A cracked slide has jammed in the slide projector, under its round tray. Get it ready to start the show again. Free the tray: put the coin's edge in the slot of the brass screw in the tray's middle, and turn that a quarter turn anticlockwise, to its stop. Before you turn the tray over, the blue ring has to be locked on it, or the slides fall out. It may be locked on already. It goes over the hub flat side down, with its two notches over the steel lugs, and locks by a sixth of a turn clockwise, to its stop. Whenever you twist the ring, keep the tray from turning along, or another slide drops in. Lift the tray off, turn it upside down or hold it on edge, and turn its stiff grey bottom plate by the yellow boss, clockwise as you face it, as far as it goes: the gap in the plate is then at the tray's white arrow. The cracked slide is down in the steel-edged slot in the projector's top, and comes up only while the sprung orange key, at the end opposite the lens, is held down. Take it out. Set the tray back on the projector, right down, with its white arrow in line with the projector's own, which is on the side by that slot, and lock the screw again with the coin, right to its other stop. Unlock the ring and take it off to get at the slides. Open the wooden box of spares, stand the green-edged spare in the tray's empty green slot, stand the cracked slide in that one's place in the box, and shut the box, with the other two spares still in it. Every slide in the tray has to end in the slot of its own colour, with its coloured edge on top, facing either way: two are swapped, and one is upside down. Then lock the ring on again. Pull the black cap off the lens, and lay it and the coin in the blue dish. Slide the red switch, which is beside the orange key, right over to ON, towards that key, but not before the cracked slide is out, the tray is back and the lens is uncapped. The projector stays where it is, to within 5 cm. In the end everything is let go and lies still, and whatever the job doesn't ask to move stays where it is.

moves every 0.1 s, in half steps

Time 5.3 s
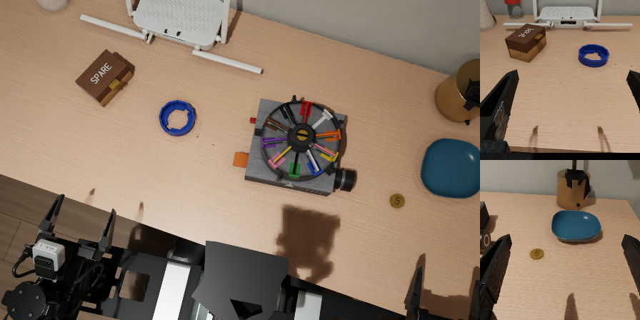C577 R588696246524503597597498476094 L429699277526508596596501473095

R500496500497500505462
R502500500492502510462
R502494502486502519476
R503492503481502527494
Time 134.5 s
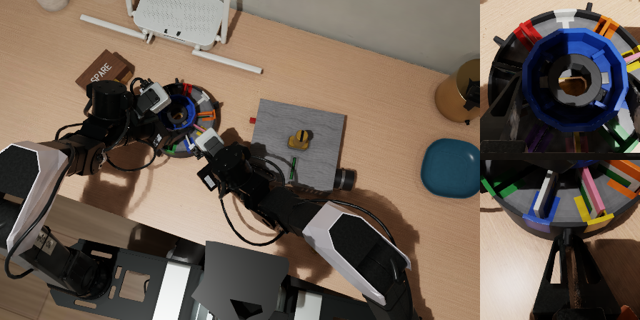C577 R479729311448561560575500566006 L466721327561564546562497422079

L497500497500460502490
L497500495500460500490
L497500495500462500490
L499502494498462500490
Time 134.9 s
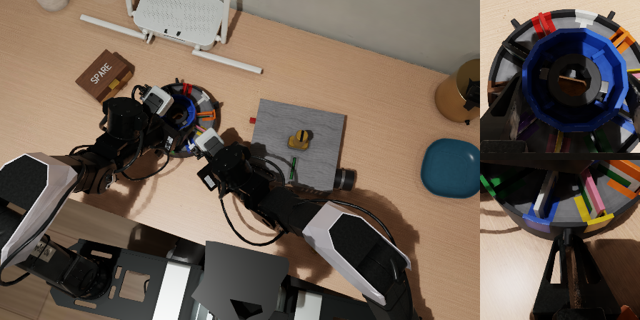C577 R479729311448561560575500566006 L466721327545564562582497443079

L499502494498462500490
L499502494498464500490
L499502494498464500490
L501500494498480500490
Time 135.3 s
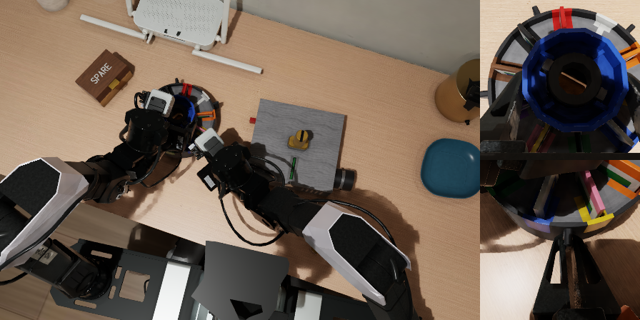C577 R479729311448561560575500566006 L465721327527564572594497467079

L501498496
L500488498
L498476498500502498490
L498460498
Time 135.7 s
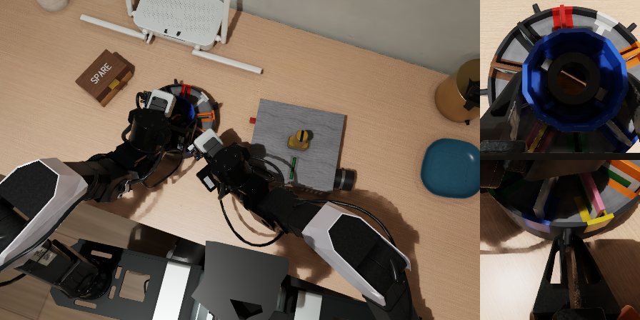C577 R478729310448561559575500566006 L465721326525567570595498467079

L498446502
L503450505505502495490
R505500505 L506458509509502492490
R505500505 L504472509507500492490
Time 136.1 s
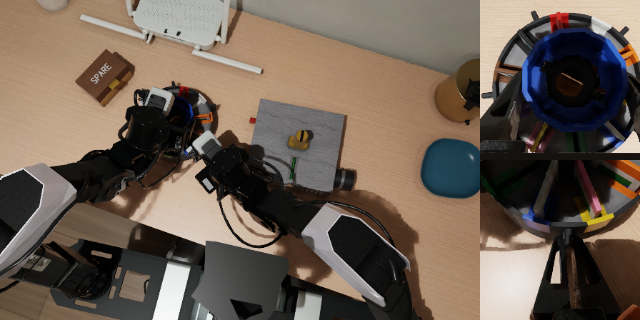C577 R478729309447561559574500567006 L465718325525568569594499466079

R505500505 L502476508507498494490
R503500503 L502476508507500494490
L504478507505500495490
L502482508505498495490
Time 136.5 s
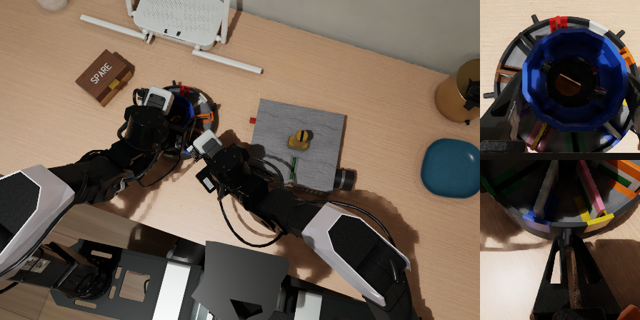C577 R478729310447561559574500567006 L465716326527566570594498466079

L501490506
L498496502
hold
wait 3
R500502500500500500523 L487496497500502500490
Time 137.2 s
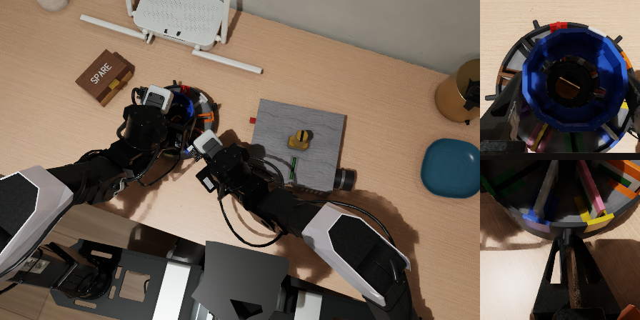C577 R478730310448561559575500566009 L465715326528565571594497466079

R500500500500500500523 L474494493500504500490
R499500496500498500517 L448490489500508502490
R496498493 L430490487500508502490
R496498493 L434488490502504500490
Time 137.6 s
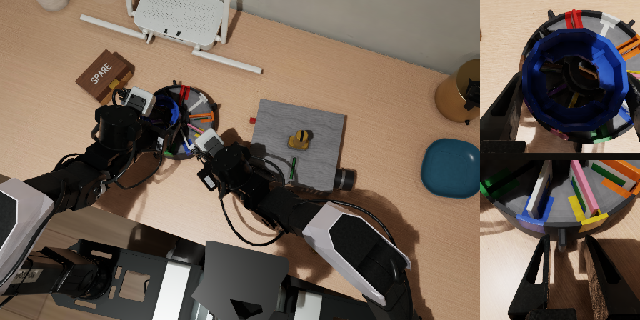C577 R479730311448561560575499566028 L458714324532566568592497460079

R502492491 L432492488502504500490
R507484486 L427498485502506502490
R509480484 L419502485502504502490
R512476481 L419506485502504500490
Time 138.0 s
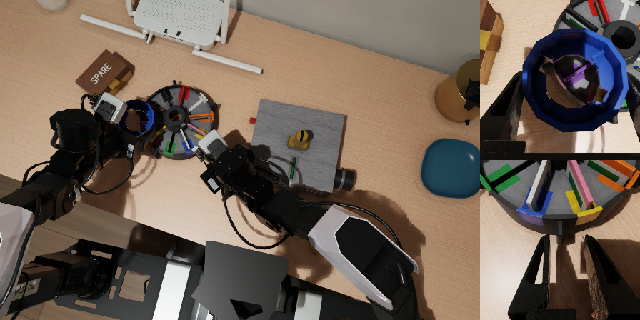C577 R481728309448562560575499566028 L445713321538564567588497452079

R513476477 L417514485500504502490
R513476477 L419520485498502502490
R507482484 L421526486498502500490
R500492492 L421532486498502500490
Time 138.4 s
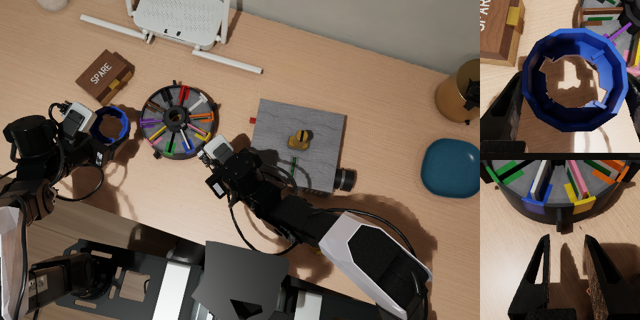C577 R484724306448561560575499566028 L431716318542563565584499446079

R497498495 L421538486496500501490
R497500495 L425544485496500499490
R497498495 L429548485496502499490
R497498495 L435550483493502497490
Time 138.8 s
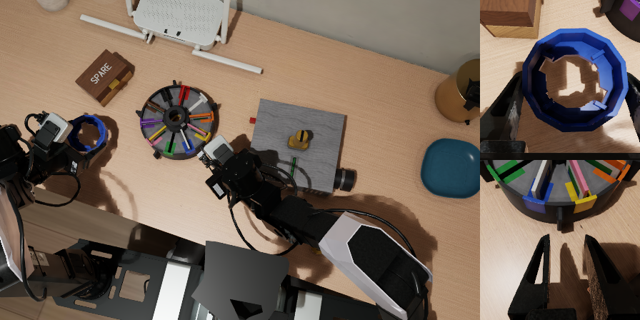C577 R484725306448561559575499566028 L418723316545563564581502441079

R497498497 L448550487493500495490
L461548492493498495490
L474542493495500497490
L483530496
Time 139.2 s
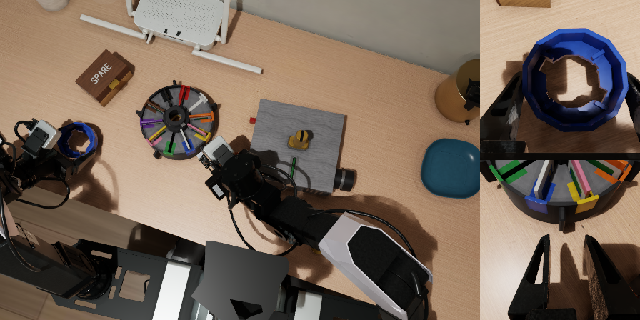C577 R483724305448561559575499566028 L411730314545564562581500441079

L493528495
L497526497
L501524496
L502522498
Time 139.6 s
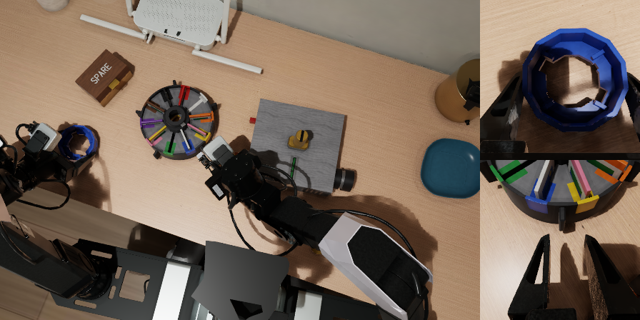C577 R483724305448561559575499566028 L410734314545564563581500441079

L502516498
L503516497
L503518497
L503518497
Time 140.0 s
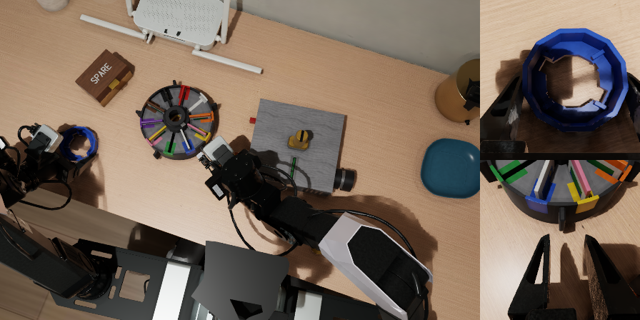C577 R483724305448561559575499566028 L410736314545564563581500442079

L503512497
L503506497
L503506497
L503506497
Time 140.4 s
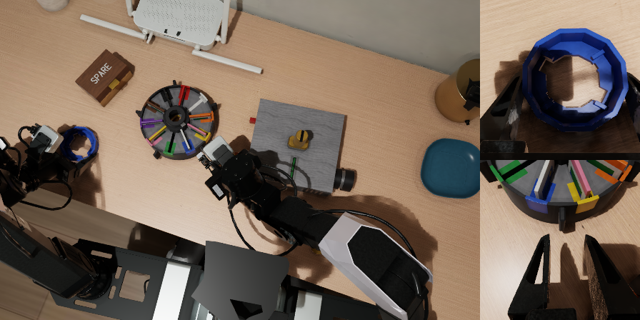C577 R483724305448561559575499566028 L410736315546563563581500441079

L503506497
L503506495
L502504498
L502504498
L502504498
L502504498
L502504498
L502504498
L502504498
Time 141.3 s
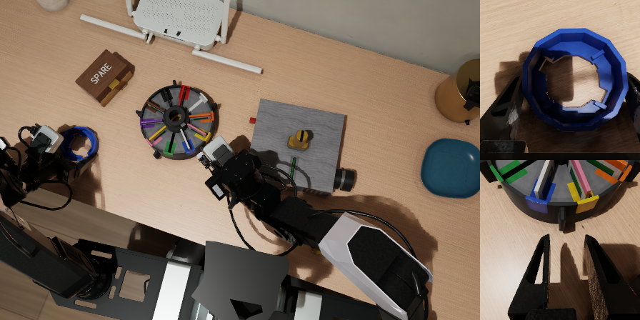C577 R483724305448561559575499566028 L410737315546563563581500441079

R491490506500506500494 L502504498498502498516
R484480512500510500494 L502504498498502498516
R463466520500518502500 L502502498498500498513
R456464526500522500500 L500500498
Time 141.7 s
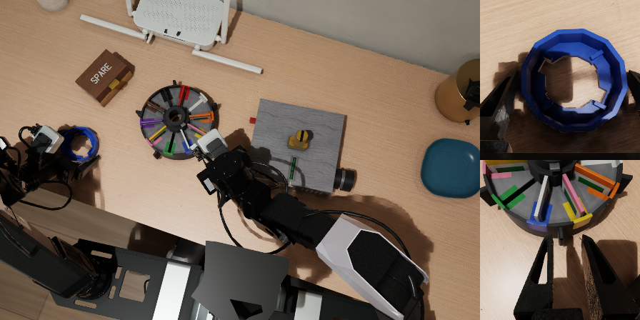C577 R480719308454561565582500558023 L410737314547562563580500440094

R461476519500514498500
R465490518500514500500 L500490498
R468498521500518500500 L500484498
R467504517500514498500 L500480500
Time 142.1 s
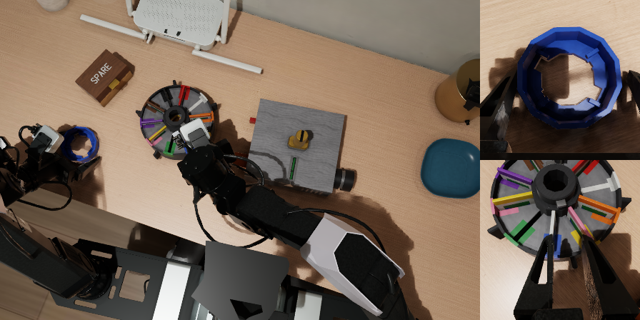C577 R474716312462561570588501547023 L411736313547564560580497441094

R472506512500510498500 L499478504
R482508510500508498500 L497474507507500503500
R487512507 L496472509507500503500
R491518506498504498500 L496470509507500503500
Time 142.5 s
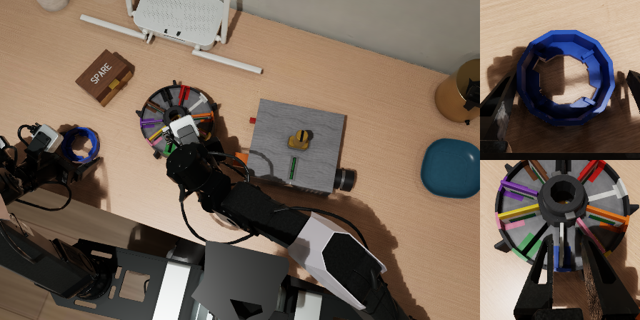C577 R470716314465561572590501543023 L411734313547565559580496441094

R493518504 L496472509507500503500
R493518504500504498500 L496470509507500503500
R493516504 L496472509507500503500
R494514501 L496478509509502502500
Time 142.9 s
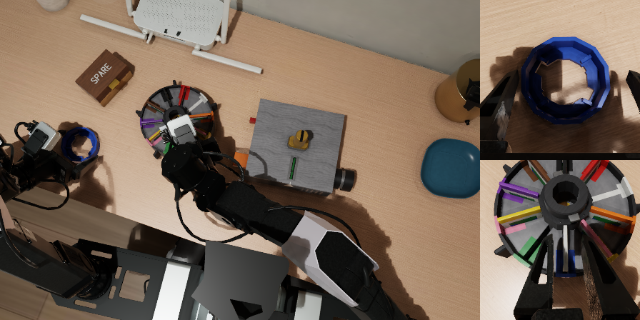C577 R469718315467561572591501541023 L411732313547565559581496441094

R498512500 L495484507508502500500
R500508500 L495488507506500501500
R500506502 L497488507506500501500
R500506502 L497488507506502501500
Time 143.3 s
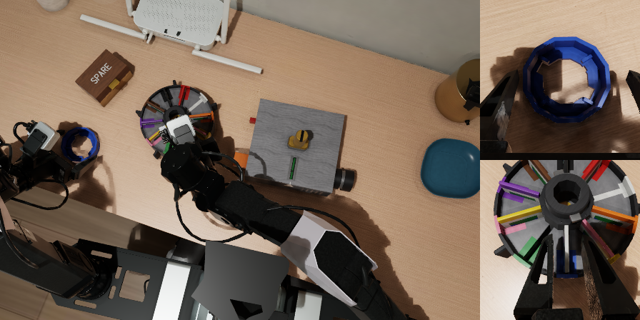C577 R469718315467561572591501541023 L411731313547565560581496441094

R502506500 L499488506506502501500
R502504500 L497490507
L499494504
L498496502
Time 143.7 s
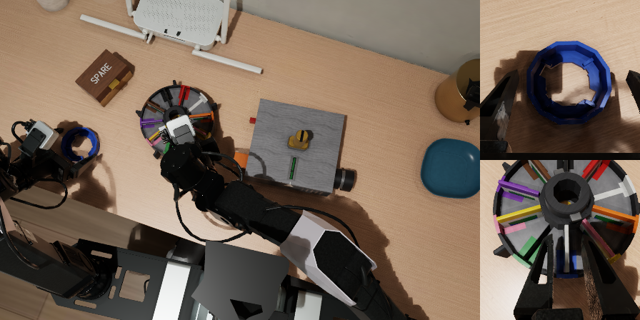C577 R469719315467561572591501541023 L411730314547564561581497441094

hold
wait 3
R500506500500502500500
R500510502
R498516502
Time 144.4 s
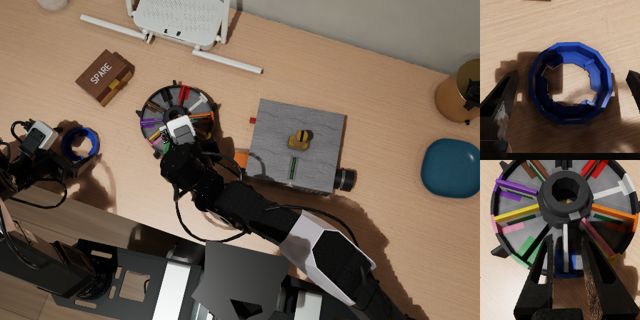C577 R469719315468561572592500540023 L411730314547564561580498441094

R500520500
R500520500
R500512500
R498510500
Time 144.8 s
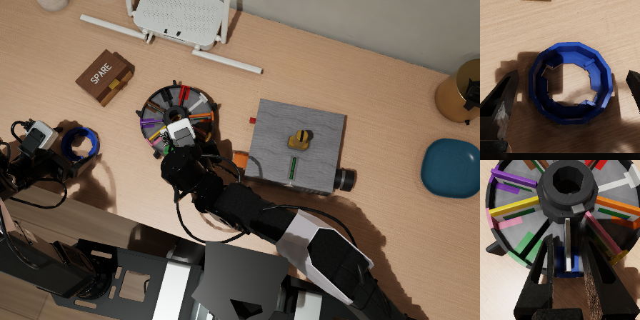C577 R469723315468561572592500540023 L411730314547564561580498441094

R498512500
R498516500
R500516500
R500508502
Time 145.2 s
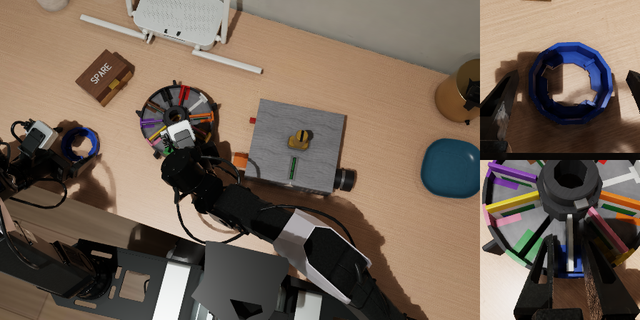C577 R468725315468561572592500540023 L411730314547564561580498441094

hold
hold
hold
R500500502500500500478
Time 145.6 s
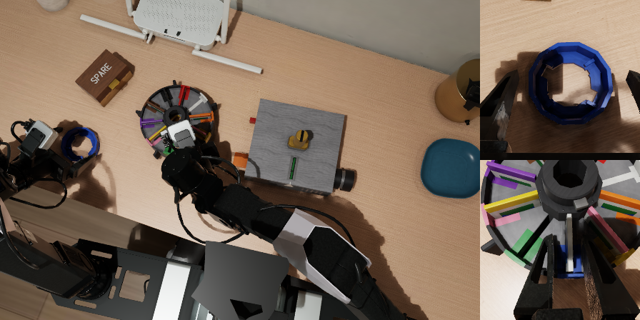C577 R468725315468561572592500540016 L411730314547564561580498441094

R500500502500500500478
R500500500500500500491
hold
hold
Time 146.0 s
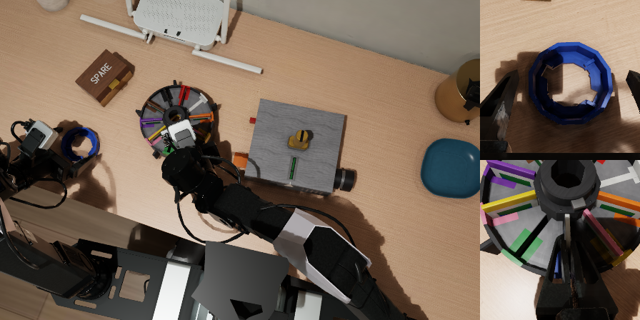C577 R469725315468561572592500540003 L411730314547564561580498441094

hold
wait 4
R500496500 L505494503497498497460
R500490500 L509490504494498493460
R500476500 L521476510488496484460
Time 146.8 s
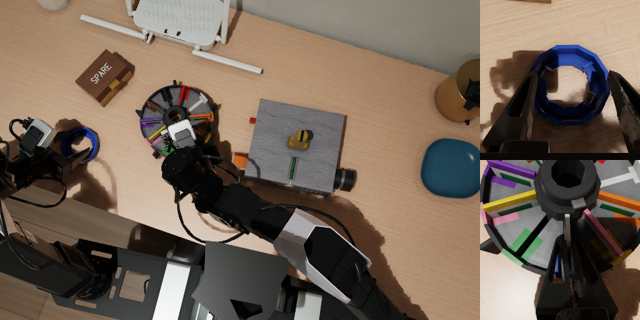C577 R469725315469562572592500540003 L411728314548564560582492443054

R500464500 L530468514481494478464
R498452502 L532458518480496476477
R498442502 L537456519480496474491
R500440502 L537454519480496472500
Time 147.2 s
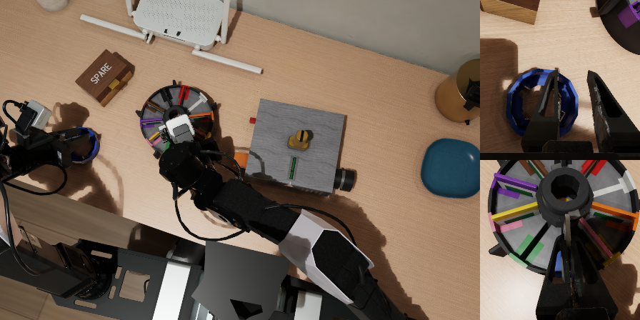C577 R469719315469563571591499540003 L417721317557563553581468451025

R498440500 L537456519478496472500
R500442500 L537458519478494472500
R498442500 L537458519478494472500
R499446504498502511498 L536458517478496472500
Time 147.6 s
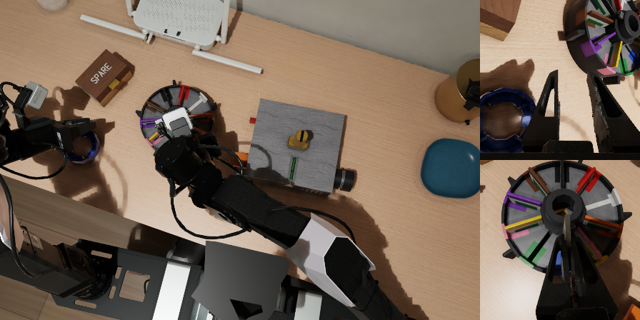C577 R469710315468562571592501540003 L424712320567558546574444463025

R495448507498504519498 L537458519478496472500
R497462513493506526498 L537458519478494472500
R496468517489508533498 L536460517478494472500
R501472524488510537498 L536460517478496472500
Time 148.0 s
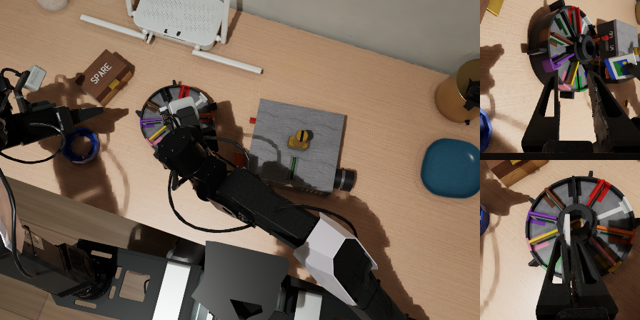C577 R467704317458560568591522536003 L431703324576550542562425477025

R499474525490510537498 L536460517478496472500
R499472523490508537498 L536462517478494472500
R498476519488508537498 L538462516478494472500
R500478520488510537497 L538458516480496472500
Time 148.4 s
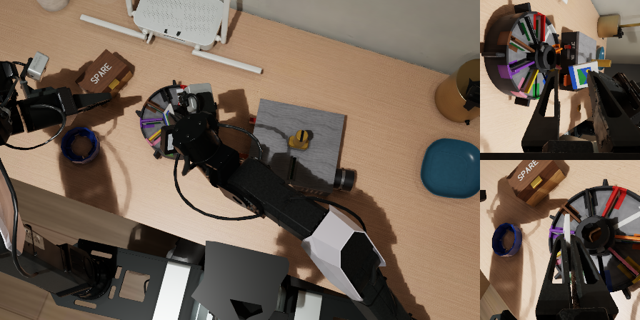C577 R465700320447554565583549528004 L437695327584540538544410496025

R498476521490508537497 L538456516480496472500
R498476521490508537497 L536458517480496474500
R499478523488508537497 L536458517480496474500
R499476523488508537497 L536460515482496475500
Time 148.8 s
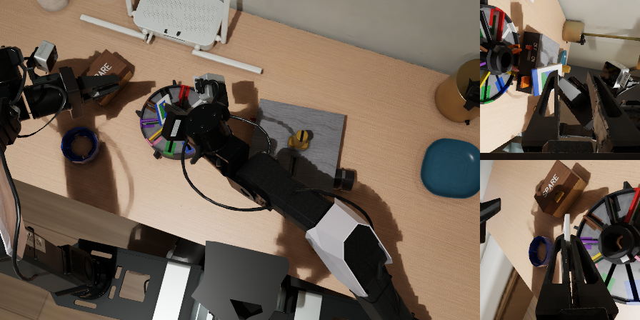C577 R464697324436544563567572518004 L444687331589528537525404514025

R499476523490510537497 L534462513485496477500
R498480521490510537497 L523480503493500487500
R498482519488508537497 L512494497
R498482519488508537497 L505500497
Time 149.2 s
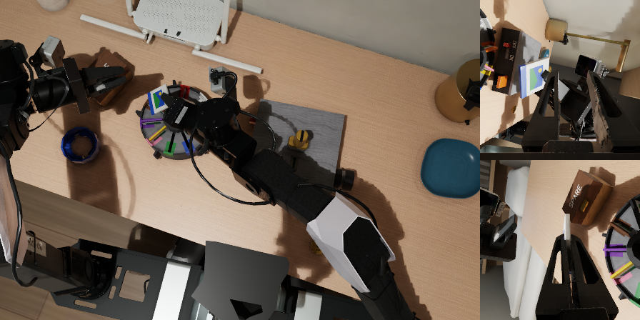C577 R463692328429532563546589506004 L447683332590523537517403519025

R498480521490508537497
R496484521488508537497
R496490521487508536497
R496490521487508536497
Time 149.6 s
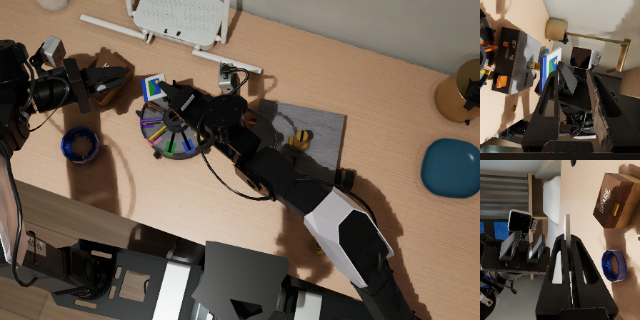C577 R462689331426519565523597497004 L447683332590523536517403519025

R496488519487508536497
R499492513494504520497
R498494511496504517497
R499488513492506522497
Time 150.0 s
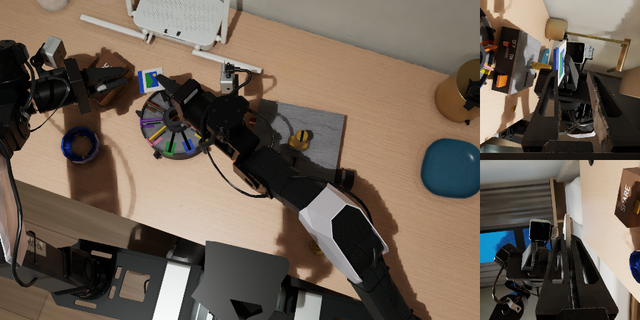C577 R461687334426509566502599488004 L447683332590523536517403519025

R497490515493506524497
R497492515493504524497
R499490515493506524497
R501488514494506520497
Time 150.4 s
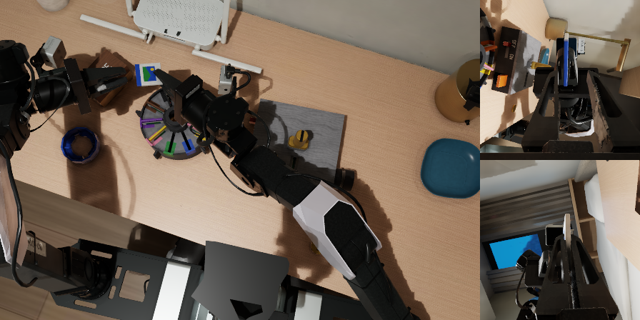C577 R460686336426502568485597482004 L447683332590523536517403519025

R502492508498504511497
R501494504
R502496502
hold
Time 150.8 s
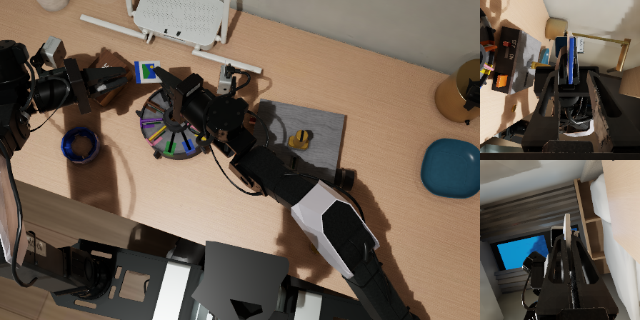C577 R460685336427500568483597482004 L447683332590523536517403519025

R502496502
R502494502
R500496502
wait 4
L511502504
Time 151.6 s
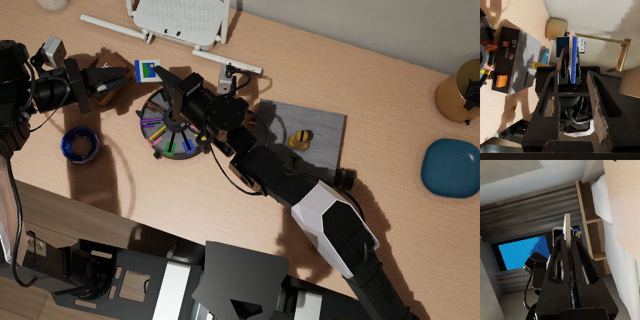C577 R460685337427499569482597482004 L448683332590523536517403519025

L522502506502498502500
L519502504
L517502502
L513504505
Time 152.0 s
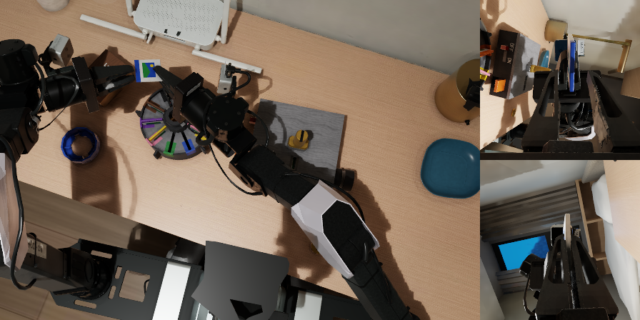C577 R460685337427499569482597482004 L451683333590523537518403517025

L516506507
L510506506
L509504504
L511506506
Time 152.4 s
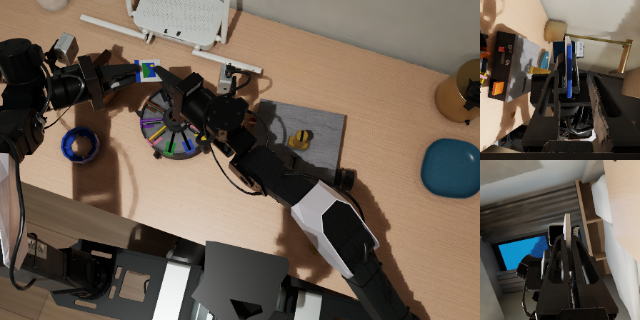C577 R460685337427499569482597482004 L453683334590523537518403516025

L510506506
L507506505
L505506505
L503504503
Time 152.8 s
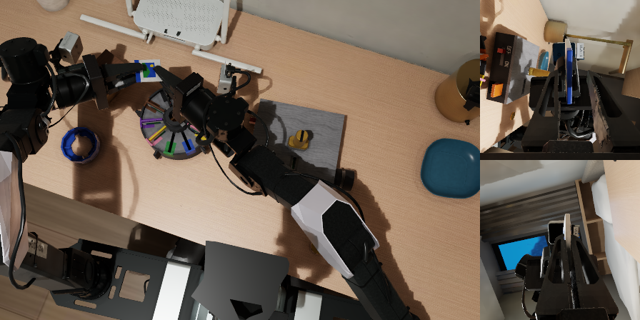C577 R460685337427499569482597482004 L455683334590523537518403516025

L500504502
L498504502
L498504502
L498504502
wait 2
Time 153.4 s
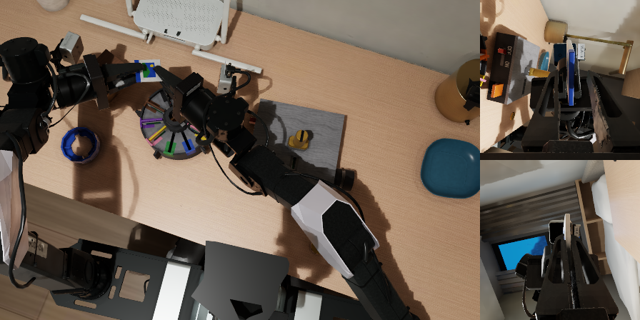C577 R460685337427499569482597482004 L455684334590523537518403517025

L500502500500500500476
L500500500500500500476
L500500500500500500490
hold
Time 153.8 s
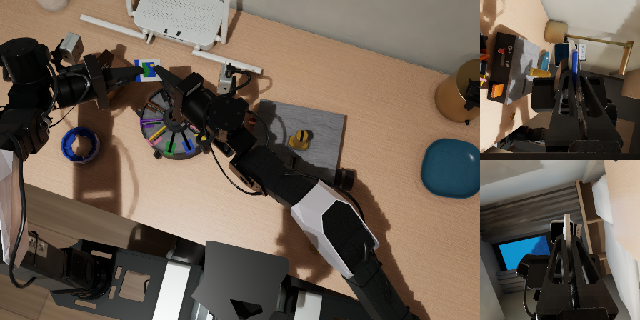C577 R460685337427499569482597482003 L455684334590523537518403517003

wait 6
R500500500500500500520
R500500500500500500520
R500500500500500500514
hold
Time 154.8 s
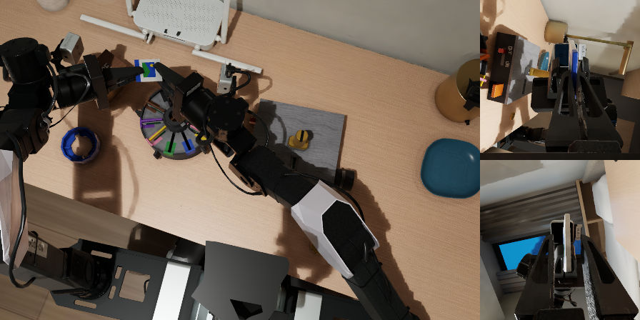C577 R460685337427499569482597482022 L455684334590523537518403517003

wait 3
R503500497
R507500492
R520500479 L500502500
R534494468 L500502498498498502498
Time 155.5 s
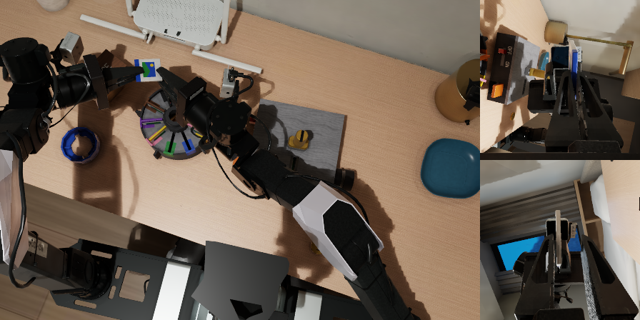C577 R462686334427500569482597482022 L455684334590523537518403517004

R546490455503500497500 L505508493496498511498
R552492448507500494500 L508512488496498519498
R546496455507498492500 L510504488498500517498
R545502453508498490500 L511504485498500519498
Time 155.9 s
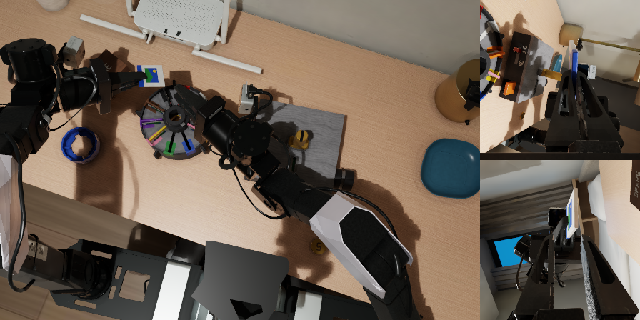C577 R471686326427500568486598485022 L456687333586535538528407521004

R550502448511500485500 L513512483497500523498
R553502443513500485500 L516512480495500526498
R553498442517498484500 L516512480496500528498
R553504442518498480500 L516512478496500528498
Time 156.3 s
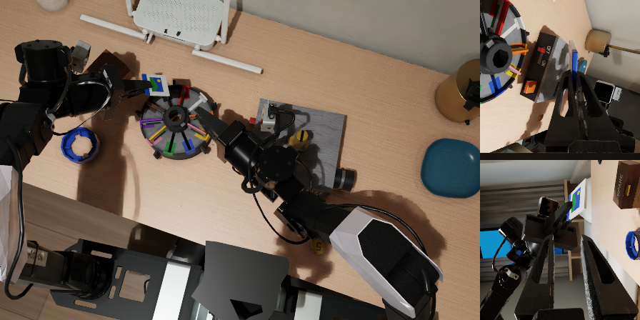C577 R479686317427501568496600494022 L457691330578550538543413525004

R546504449515498483500 L516510480495500524498
R546502447517498482500 L518512478496502528498
R549504444520498477500 L517516476495500532498
R538502457515498483500 L516510478495502524498
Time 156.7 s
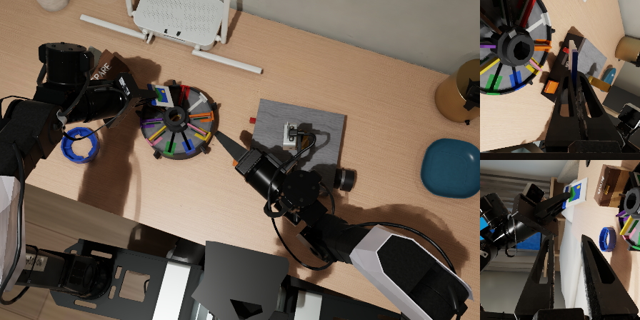C577 R489689306427504568513599508022 L460695326564568536561427530004

R538500457517498482500 L520512477495502526498
R544504449523496475500 L517520476493498534498
R533502462513498485500 L518512480494502522498
R529500465514498487500 L520512479494504522498
